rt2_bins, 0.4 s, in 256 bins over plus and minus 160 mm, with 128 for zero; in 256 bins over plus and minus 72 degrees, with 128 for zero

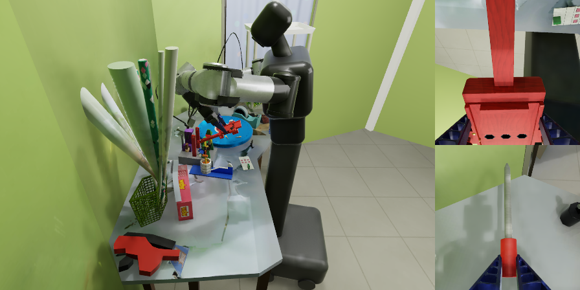R 408 -559 95, 17 -64 -75, -96 -27 1, 16. L 218 177 310, -61 -2 -79, 19 -97 -12, 66. Camera 58 1124 886, 17 -81 -57, -98 -20 0

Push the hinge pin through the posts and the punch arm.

0 128 128 128 128 128 128 255 138 121 123 127 126 127 193
